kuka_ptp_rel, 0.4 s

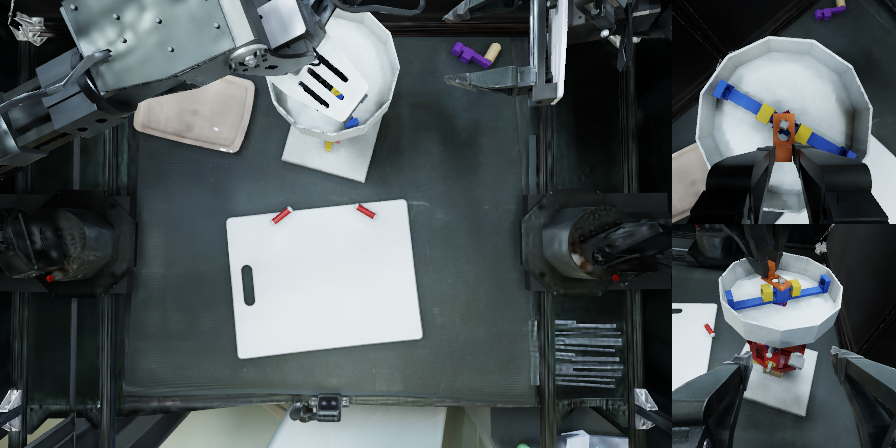R joints -66 -17 33 77 61 -105, 233 -151 298, 0 94 -34, 99 4 11, 61. L joints 20 17 -30 11 83 -31, 207 10 274, 28 -23 -93, -64 -76 0, 13. Camera 15 -8 701, 3 -1 -100, 0 -100 1

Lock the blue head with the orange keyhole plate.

R: GRIP(61.6)
L: PTP_REL {A1 -0.03, A2 0.45, A3 -0.62, A4 -0.01, A5 0.15, A6 -0.01}
L: GRIP(0.0)
